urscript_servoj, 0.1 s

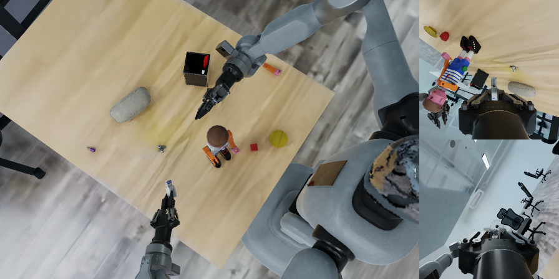R joints -150 -53 72 87 140 -6 -69, 461 25 341, -1 98 19, 48 17 -86, 18. L joints 13 4 60 -105 93 -4 -38, 421 260 179, 44 -77 -45, 65 62 -43, 13. Camera 251 250 1356, 14 -18 -97, -82 -57 -1
servoj([-2.6132, -0.9286, 1.2561, 1.5205, 2.4464, -0.1047, -1.2056]) # right
rq_move(210) # right
servoj([0.2226, 0.0750, 1.0505, -1.8283, 1.6292, -0.0701, -0.6650]) # left
rq_move(223) # left

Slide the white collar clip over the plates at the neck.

servoj([-2.6142, -0.9912, 1.2952, 1.5241, 2.4874, -0.0783, -1.1491]) # right
rq_move(208) # right
servoj([0.2091, 0.0676, 1.0407, -1.8429, 1.5267, -0.0946, -0.7094]) # left
rq_move(255) # left
